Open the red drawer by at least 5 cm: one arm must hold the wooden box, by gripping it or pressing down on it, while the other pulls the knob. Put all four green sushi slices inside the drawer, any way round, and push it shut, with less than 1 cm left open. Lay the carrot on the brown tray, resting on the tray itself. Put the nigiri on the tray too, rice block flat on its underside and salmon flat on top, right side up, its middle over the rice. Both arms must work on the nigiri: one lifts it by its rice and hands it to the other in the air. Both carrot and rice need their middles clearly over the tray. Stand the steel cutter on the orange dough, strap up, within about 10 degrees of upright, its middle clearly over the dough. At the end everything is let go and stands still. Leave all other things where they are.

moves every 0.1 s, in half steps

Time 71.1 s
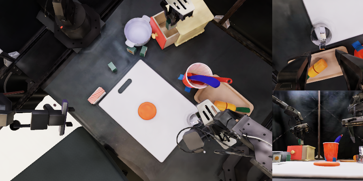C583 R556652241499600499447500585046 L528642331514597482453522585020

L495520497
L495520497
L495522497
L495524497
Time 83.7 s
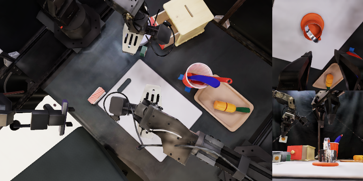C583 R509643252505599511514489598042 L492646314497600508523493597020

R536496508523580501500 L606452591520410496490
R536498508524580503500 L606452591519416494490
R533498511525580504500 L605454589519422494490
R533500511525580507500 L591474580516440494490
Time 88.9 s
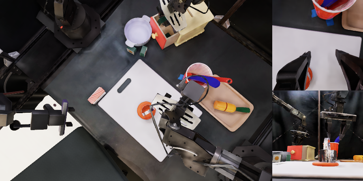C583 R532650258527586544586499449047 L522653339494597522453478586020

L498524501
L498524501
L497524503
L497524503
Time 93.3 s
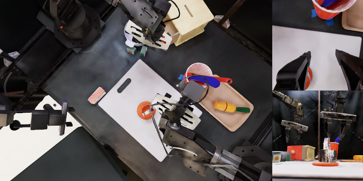C583 R532650258527586544586499449047 L504653314499598520407491537035

L482580486499488496500
L489572499
L493544501
L496522501
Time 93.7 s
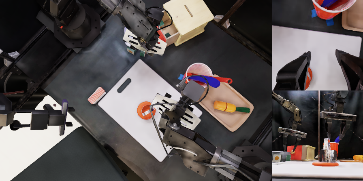C583 R532650258527586544586499449047 L502663313499598519406493534035

L497508500
L497506500
L497504500
L496504501
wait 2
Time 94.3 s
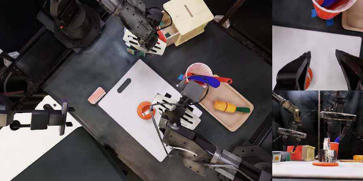C583 R532650258527586544586499449047 L502664314499598520406492534035

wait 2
L504506499
L507514499
L507512499
L504506499
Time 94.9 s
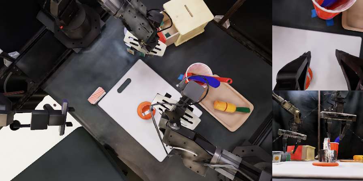C583 R532650258527586544586499449047 L502666313499598520406492534035

hold
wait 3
L501508502
L501520504
L501526507
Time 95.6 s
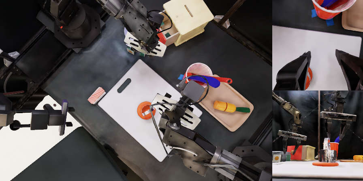C583 R532650258527586544586499449047 L503668313499598519407492535035

L499526508
L499516508500498500465
L500508506500498500465
L498502504500500500479
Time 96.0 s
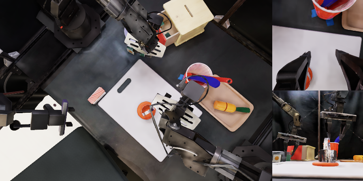C583 R532650258527586544586499449047 L503670314500598519407493535021

L498502504501500502480
L498502504501500502480
L498502504500500500480
L498502504
L498502504
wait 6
L501472492
L503444482
L511400479497514500490
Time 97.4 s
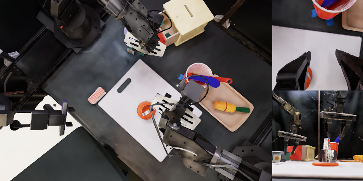C583 R532650258527586544586499449047 L502668314497598521406490534021

L521366476493530495490
L529350496492546494490
L534346515491554492490
L549364547489556491490
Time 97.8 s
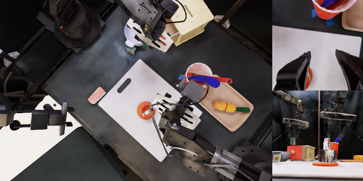C583 R532650258527586544586499449047 L507644314503599517422492561021

L561384572491556489490
L572426591492550488490
L576458596495546488490
L566494578496534490490
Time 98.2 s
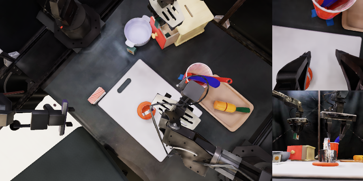C583 R532650258527586544586499449047 L516634327509599511443496582021

L553520557498524491490
L534534526496514493490
L516540510497506497490
L507526499
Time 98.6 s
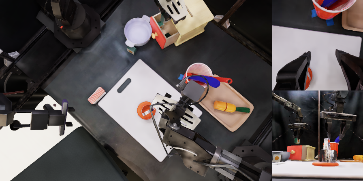C583 R532650258527586544586499449047 L522640335513599509451499587021

L505510496
L505500496
L505496496
L503496497
L503496497
L503496497
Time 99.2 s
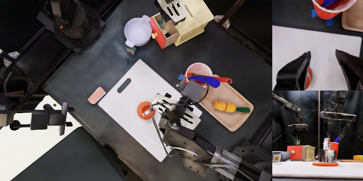C583 R532650258527586544586499449047 L523641335513599509451499587021

L503496497
L502496499
L502496499
L503496497
L502496499
hold
L503496500
L503496500
L503496500
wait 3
L503504500
L503512500
L503514500
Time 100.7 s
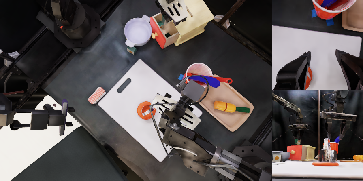C583 R532650258527586544586499449047 L524641335515599508452500588021

L500520500
L497526500
L496528501
L493530501
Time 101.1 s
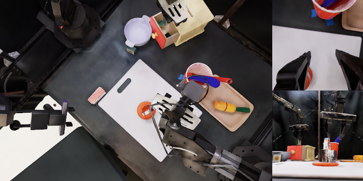C583 R532650258527586544586499449047 L525642334516598508452501588021

L491532502
L491532502
L491532502
L491532502
